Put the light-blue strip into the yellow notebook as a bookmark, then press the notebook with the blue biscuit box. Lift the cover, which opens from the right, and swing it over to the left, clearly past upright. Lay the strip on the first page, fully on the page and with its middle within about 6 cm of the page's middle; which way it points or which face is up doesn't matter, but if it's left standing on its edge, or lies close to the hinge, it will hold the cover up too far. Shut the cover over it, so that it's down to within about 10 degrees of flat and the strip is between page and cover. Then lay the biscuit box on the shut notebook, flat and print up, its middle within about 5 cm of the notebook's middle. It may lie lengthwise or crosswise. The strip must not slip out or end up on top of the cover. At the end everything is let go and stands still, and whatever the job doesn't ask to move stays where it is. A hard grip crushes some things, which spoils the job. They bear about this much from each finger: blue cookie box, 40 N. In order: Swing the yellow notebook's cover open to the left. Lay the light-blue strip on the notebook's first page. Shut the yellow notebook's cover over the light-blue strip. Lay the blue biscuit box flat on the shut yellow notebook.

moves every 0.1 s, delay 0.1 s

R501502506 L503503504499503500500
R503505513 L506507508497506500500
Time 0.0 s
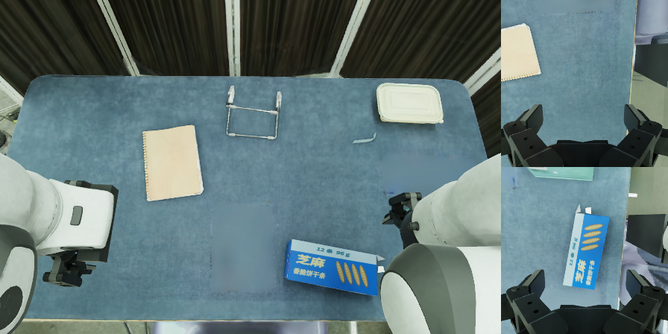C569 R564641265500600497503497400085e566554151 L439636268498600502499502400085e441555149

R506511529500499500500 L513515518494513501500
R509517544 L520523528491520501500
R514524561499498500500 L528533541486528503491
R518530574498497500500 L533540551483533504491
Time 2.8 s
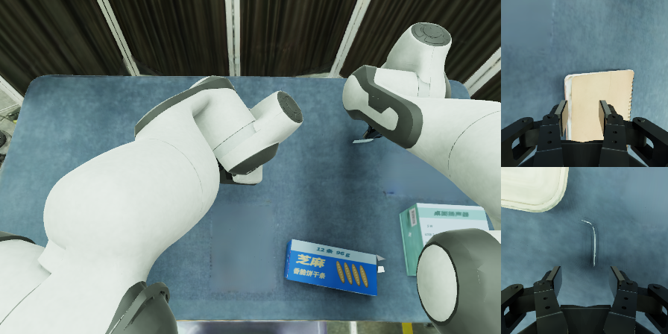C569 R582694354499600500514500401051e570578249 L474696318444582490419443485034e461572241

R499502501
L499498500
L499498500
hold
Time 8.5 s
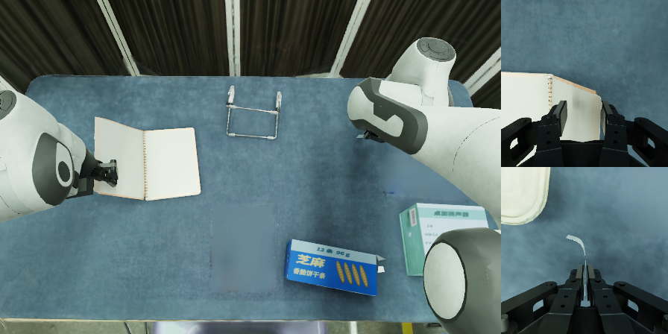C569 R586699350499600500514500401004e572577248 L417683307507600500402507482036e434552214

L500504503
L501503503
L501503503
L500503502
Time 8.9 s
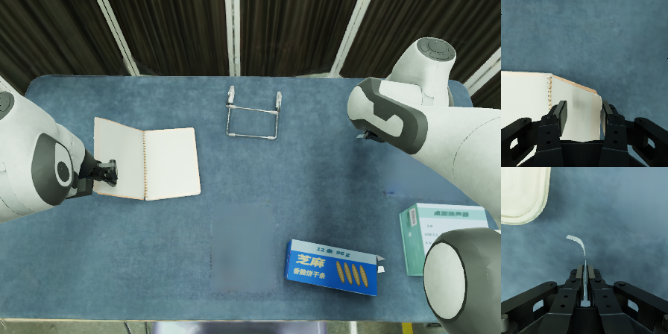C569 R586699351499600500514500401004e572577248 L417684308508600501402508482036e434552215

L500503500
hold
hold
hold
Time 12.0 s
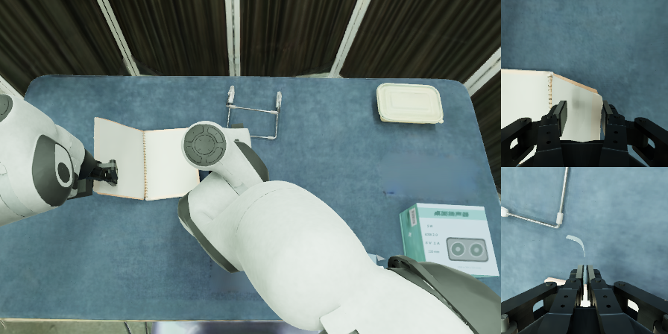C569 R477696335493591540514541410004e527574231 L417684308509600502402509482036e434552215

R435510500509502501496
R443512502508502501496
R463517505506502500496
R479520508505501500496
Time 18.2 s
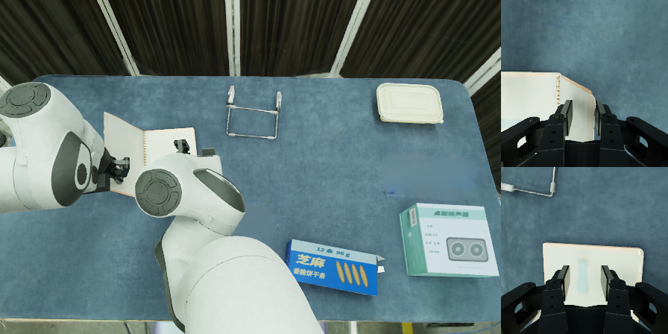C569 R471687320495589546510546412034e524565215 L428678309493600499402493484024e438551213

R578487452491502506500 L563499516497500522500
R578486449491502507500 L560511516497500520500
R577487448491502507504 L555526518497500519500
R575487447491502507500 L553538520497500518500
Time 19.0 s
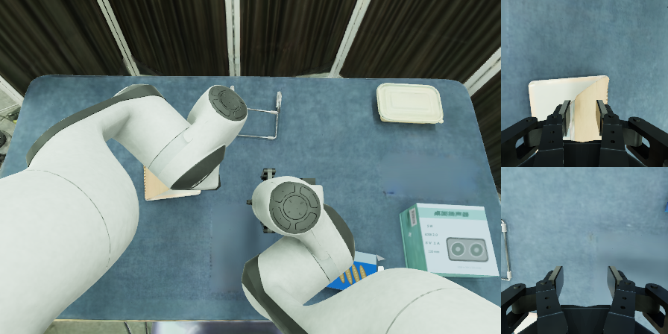C569 R516685298493595530501530405048e554550206 L460686312457590494411457486028e450558226

R572493450492501507500 L521541518498500511500
R571494450492501507500 L517536517498500510500
R570496451492501507500 L517530516499500508500
R569496452492502507500 L518525516499500507500
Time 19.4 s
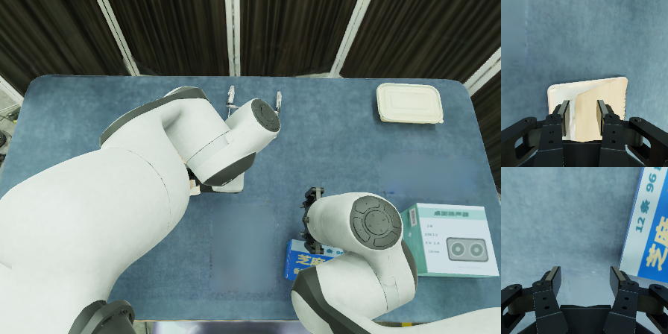C569 R539686286490597521497521402052e570547196 L467696314448585491416447487029e456567237

R568496453493501507500 L523513515500501505505
R568496454494501507500 L527502515500501503505
R568497456495500507500 L532486505500495499500
R568497457495500506500 L536474494500488495500
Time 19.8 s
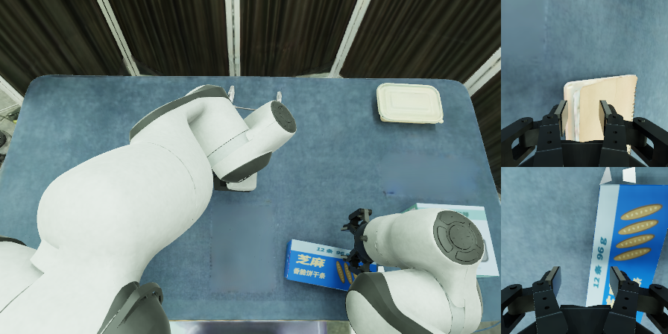C569 R565688271485598510492509401052e584549182 L473697316444583491419444486034e460570239

R566500460495500506500 L542469476499477488500
R564502462496500505500 L545467463500469483500
R551511470497500503500 L547473453502464481510
R539520477498499502500 L545480447503461480510
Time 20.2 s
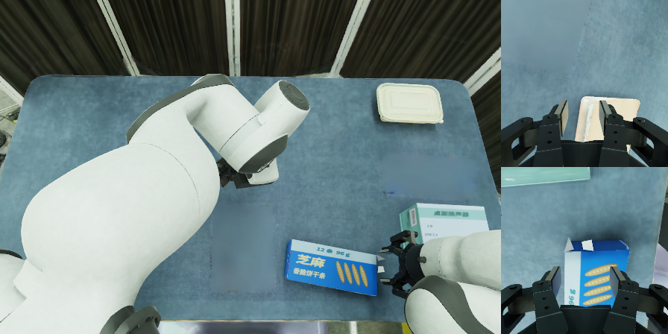C569 R583689261479598505489503401052e590551172 L485689309458588479418453466035e460567236

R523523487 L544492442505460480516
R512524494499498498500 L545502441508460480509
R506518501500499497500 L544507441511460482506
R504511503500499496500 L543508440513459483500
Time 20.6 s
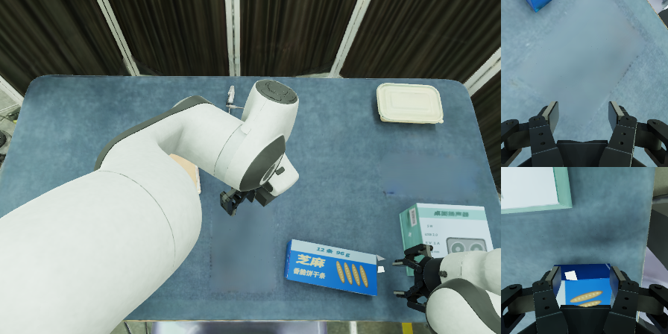C569 R589695256476597503489500401052e591551173 L500684294487595471432471433053e457559226

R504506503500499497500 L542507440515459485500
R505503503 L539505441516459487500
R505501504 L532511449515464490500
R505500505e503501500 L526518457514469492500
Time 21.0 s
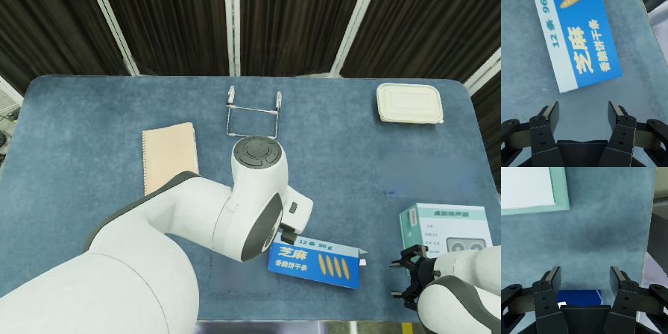C569 R589697255477597501490499401052e590550178 L515687277513598483463489408052e455553213

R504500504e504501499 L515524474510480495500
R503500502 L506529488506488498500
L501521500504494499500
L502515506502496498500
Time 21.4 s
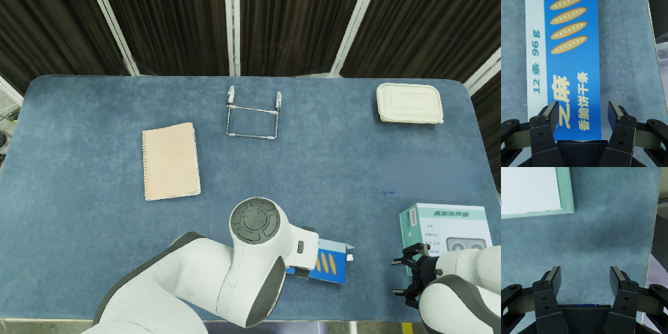C569 R590697257478597503490501401052e591551178 L520693266519598495482498402052e457551207

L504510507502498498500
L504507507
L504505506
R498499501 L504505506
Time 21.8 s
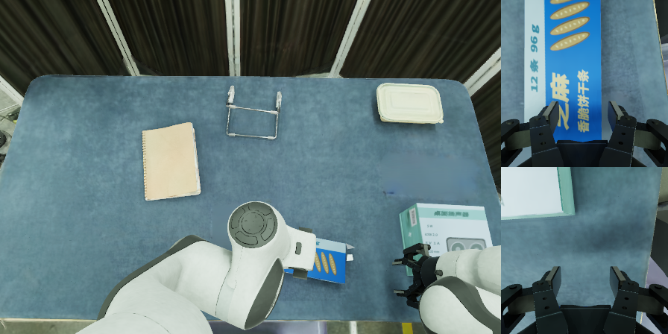C569 R591697256478598503491501400052e591551178 L520695267519598496483499401052e458552209

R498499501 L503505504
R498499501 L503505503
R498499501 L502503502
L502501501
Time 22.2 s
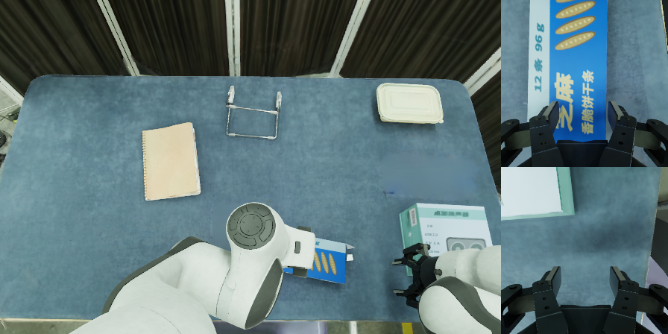C569 R591697257479598503490500401052e591551178 L520696268520598497485500401052e458552210

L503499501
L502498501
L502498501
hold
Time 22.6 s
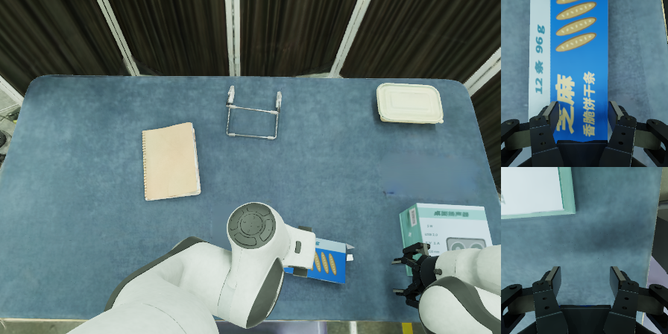C569 R590697257478598503490501401052e591551178 L520696268520598497484501401052e458552211

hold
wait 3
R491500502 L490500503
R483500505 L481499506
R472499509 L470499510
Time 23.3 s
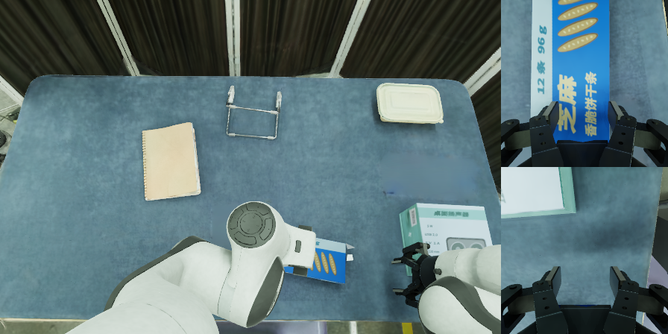C569 R590697257478598503490501401052e591551178 L520696269521598498484501401052e458552211

R467499511 L464498511
R468498511500501499500 L463497510
R472499509 L466495507499501501500
R477500507 L471494503
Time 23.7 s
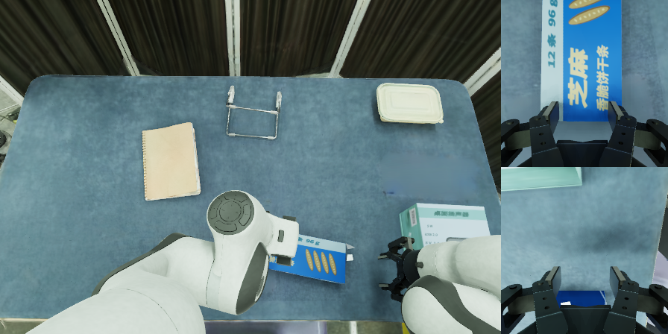C569 R581696260479598503491501400052e591551180 L512697274521598498484501401052e457552212

R485501505 L479493499
R488501504 L482493497
R490501503 L484493496
R490502503 L483493497
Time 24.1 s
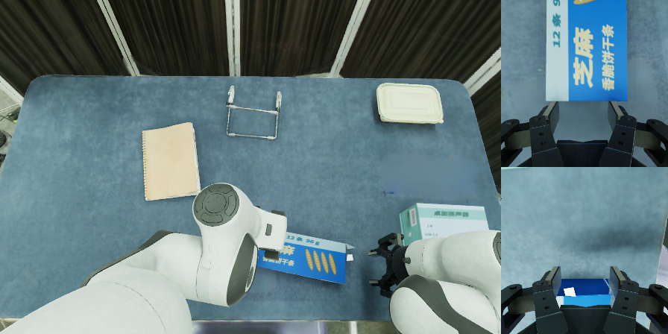C569 R576695262478598503490501400052e591550181 L508697276521598497483501401052e455552212

R490502503500502500500 L482493498
R490502503 L482494498
R490502503 L482494498
R492502503 L485494496
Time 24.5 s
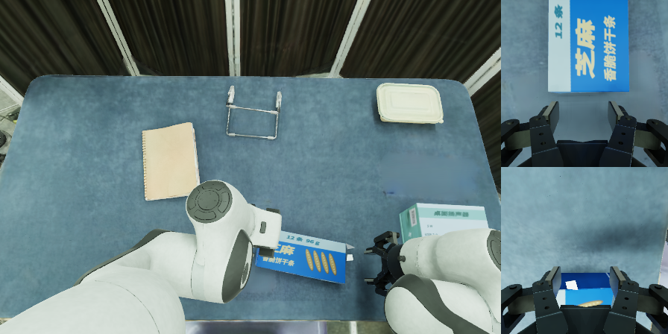C569 R574695263478597503490501401052e591550182 L505696277521598497483501401052e454552212

R495503502 L488494495
R498503501 L490494494
R499503500 L491494494
R500503500 L491494494
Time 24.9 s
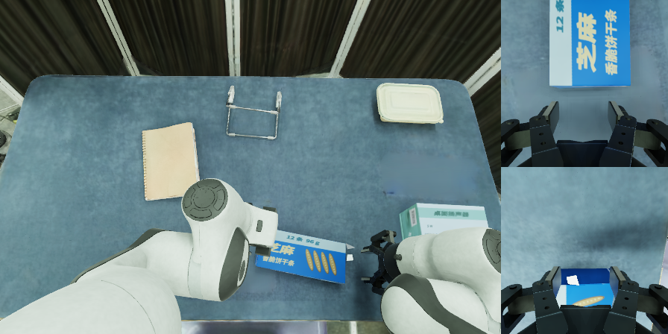C569 R572695263478597503490501401052e591550183 L503696277521598497483501401052e454552211

R500503500 L493495495
R500503500 L495496496
R501503500 L499498497
R501502499 L501499498
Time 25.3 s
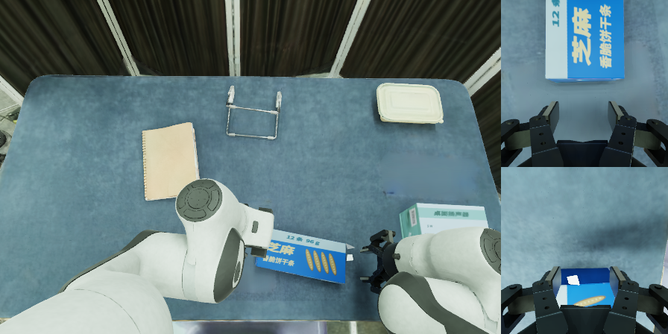C569 R572695263478598503488501401052e589550184 L501695276520598497483500401052e453551209

hold
hold
hold
hold
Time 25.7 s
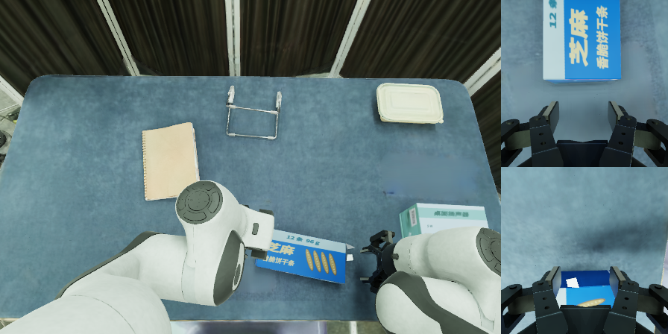C569 R572696263479598503488500401052e588549185 L501694276520598497482501402052e453551208

hold
hold
hold
hold
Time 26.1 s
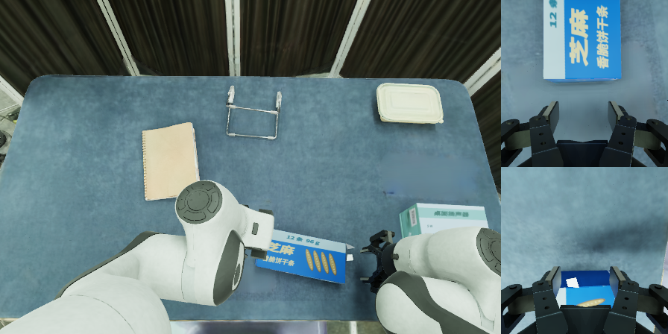C569 R572696263479598503489501401052e588549185 L501694276520598497483501402052e453551208

hold
hold
hold
hold
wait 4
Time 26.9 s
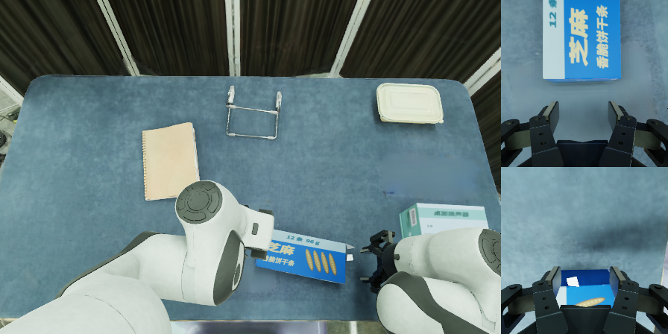C569 R572696263478598503489501401052e589550184 L501695276520598497483500402052e453551208

hold
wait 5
R501507501 L501507499
R500514501 L503515499
R499520502 L505520499
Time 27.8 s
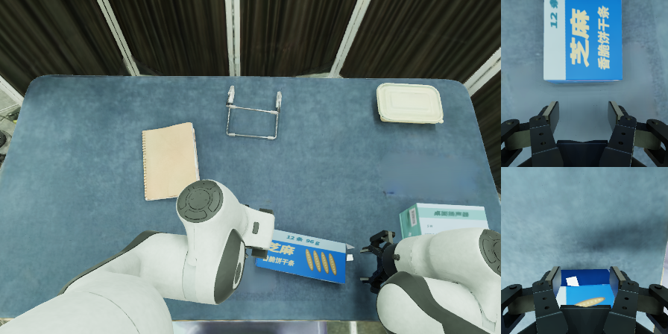C569 R572696263477597504488501401052e589550186 L501696276520598496483499401052e453551210

R499524502 L506523500
R498524503499499496500 L508523501
R498523504499499495500 L509521501
R495517506500499495500 L512516501
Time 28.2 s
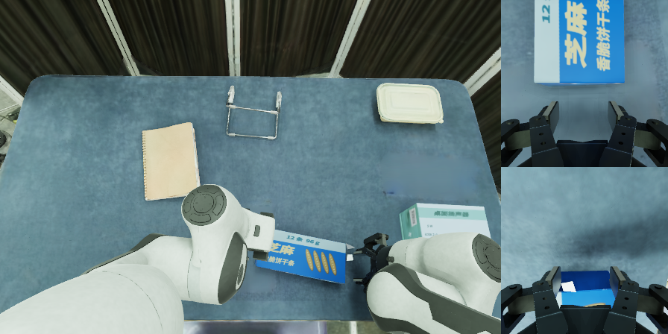C569 R569703262474597503488500401052e588550195 L503702275520598495483499401052e455553215

R492511508500499495500 L514511501
R491505510501499496500 L516506501
R491502511501499496500 L516503500
R493500510501500497500 L514502500
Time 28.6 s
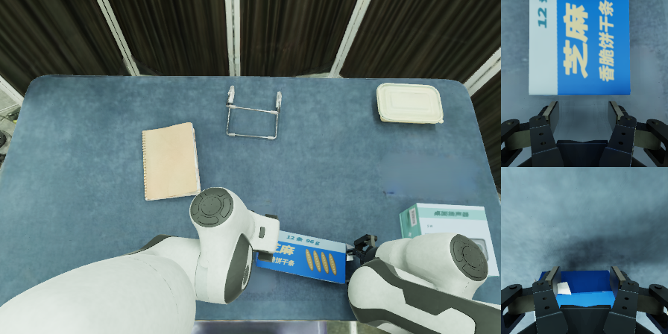C569 R565706262476597503489500401052e585550201 L505704275520598495483498401052e456555219

R494499509 L512501500
R495499509 L510501500
R496498508 L510501500
R496494508 L510496500
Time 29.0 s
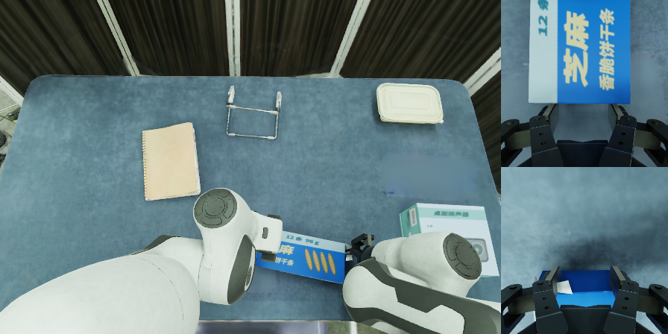C569 R565706263477597503490500401052e583550202 L506705274520598495484498401052e457555219

R496489508 L510492500
R495484507 L509486500
R494481505 L508480499
R494477503 L508474498
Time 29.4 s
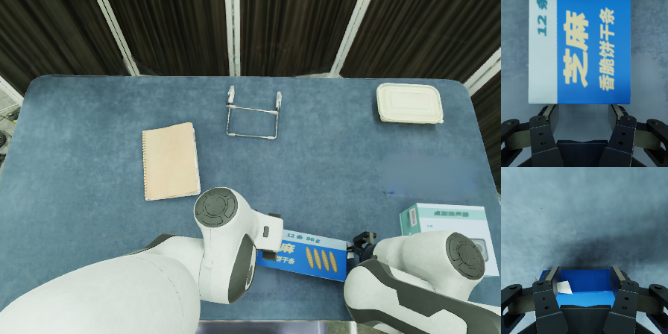C569 R566703264479598504489502401052e583549198 L507704275521598496485499401052e456555218

R493474503 L507469496
R492473502 L505467496
R490472502 L504468495
R490479502 L503475495
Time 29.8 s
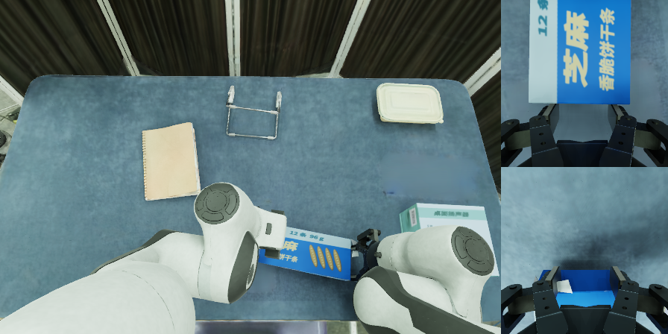C569 R566698264480598503489501401052e584549191 L508697276521598496484500401052e455553214

R489485501 L502483494
R489491500 L502489493
R489494499 L502493491
R489495499 L502494491
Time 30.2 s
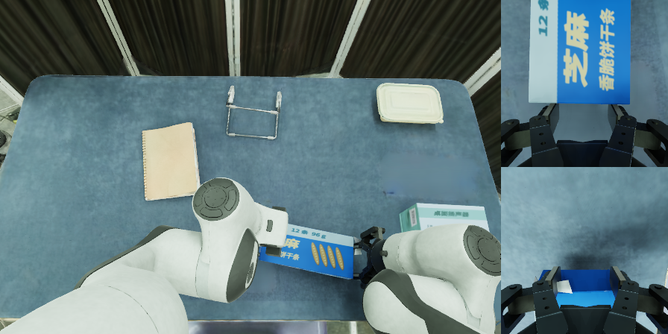C569 R566695265479598504489502401052e586549186 L508694277521598497484500401052e454552211

R489496499 L502494491
R490496500 L503494492
R492496501 L505494494
R493496501 L506495495
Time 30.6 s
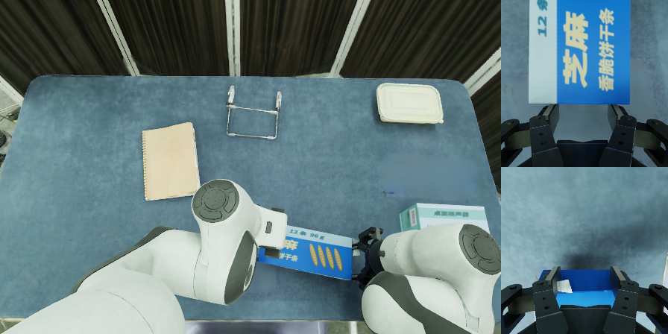C569 R565695264479598503490501401052e586549186 L507694276520598497484500401052e454551210

R493496502 L506496495
R493496502 L506497495
R493496502 L506497495
R493497502 L506497495
R493497502 L506497495
R493497502 L506497495
R493497502 L506497495
R493497502 L506497495
R493496502 L506497495
R487494507 L500494499
R481491512500499501500 L493491503500500500500
R471487521 L483487510500499500500
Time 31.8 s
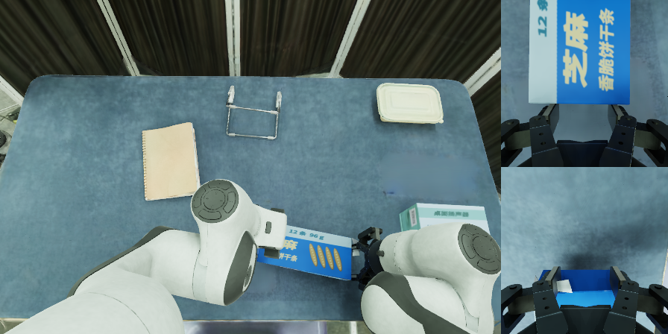C569 R565694265479598503490501401052e586549186 L507694276520598497484500401052e454551209

R462485529500497501500 L474484515501498500500
R458484532499497501500 L469484519
R455488534499497500500 L466486520501498500500
R455492535498497499500 L466488521
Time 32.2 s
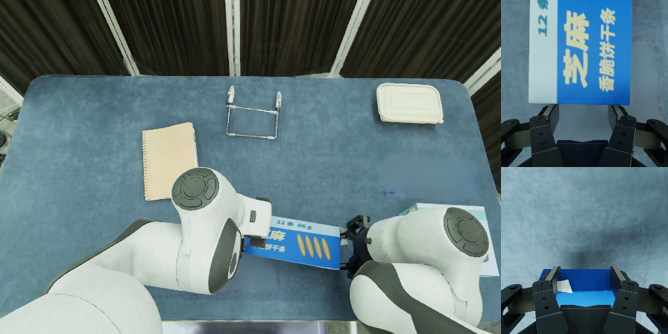C569 R557690271478597504493502400052e585549189 L498690281520598497488500401052e452550207

R455496535498497499500 L467490521500498499500
R466499529498497498500 L478492516
R468500531499497498500 L480494517500500499500
R468501533499496498500 L480495520500500499500
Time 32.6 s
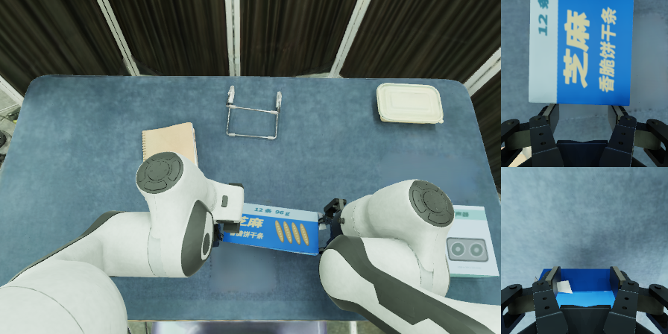C569 R545688279477597502496501400052e578548196 L486689286519598498492500400052e449549206

R464500537500496499500 L476495523500499499500
R469500533500496498500 L482496520
R467501535500496497500 L480498521500499499500
R465501536500496497500 L478500522500499499500
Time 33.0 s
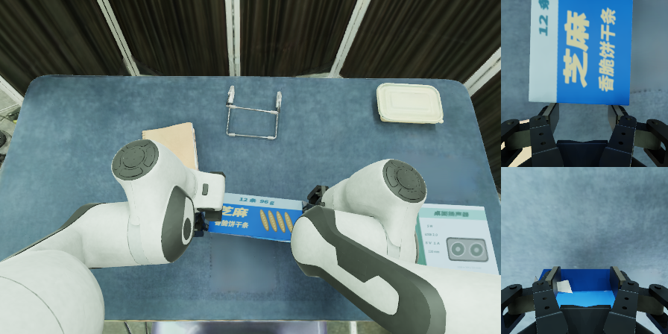C569 R536688286476597501499500400052e567548202 L477687291519598500496501400052e447549207

R461501539501496498500 L474501525499499498500
R466501534501496498500 L480503521
R464502535501496497500 L477504523499499499500
R462502536501495498500 L476505524
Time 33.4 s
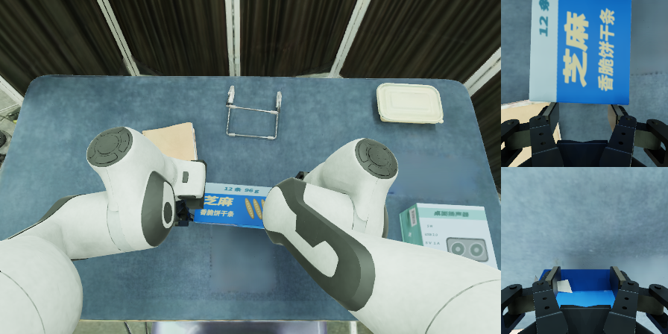C569 R527688294477597500502500400052e552551207 L467686297519598501499501400052e445550209

R458502539500495499500 L472504526499499499500
R464502534500496499500 L478504522
R463503536500496499500 L477504523499499498500
R461504537501496499500 L476505524499499499500
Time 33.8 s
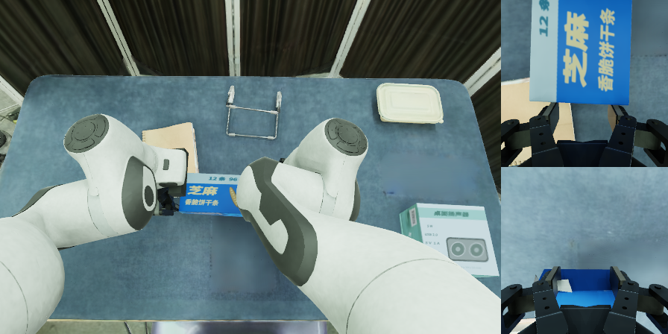C569 R518687301478598499506500400052e542554210 L459686302519598502502501400052e443551212

R457504539501495500500 L472505526499499499500
R463504534501496500500e468522520 L477505522
R461505535500496500500 L476505523499499499500
R459505536500496500500 L474505524
